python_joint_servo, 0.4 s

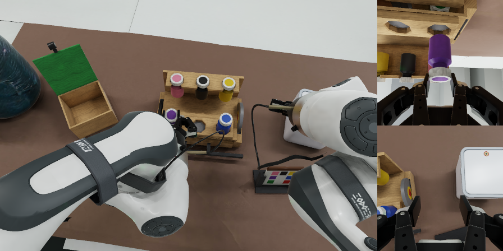R joints -1 -21 25 -141 -19 150 49, 513 -205 237, 55 -8 -83, -14 -99 0, 59. L joints 1 -12 -47 -141 87 145 55, 487 103 178, 86 12 -50, -15 99 -2, 38. Camera 181 24 777, 42 4 -91, 13 -99 1
right.servo_j([-0.022, -0.360, 0.439, -2.454, -0.335, 2.609, 0.853])
right.gripper.move(0.059)
left.servo_j([0.023, -0.209, -0.820, -2.469, 1.512, 2.523, 0.952])
left.gripper.move(0.038)

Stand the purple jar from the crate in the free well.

left.servo_j([0.026, -0.197, -0.821, -2.458, 1.516, 2.520, 0.954])
left.gripper.move(0.000)
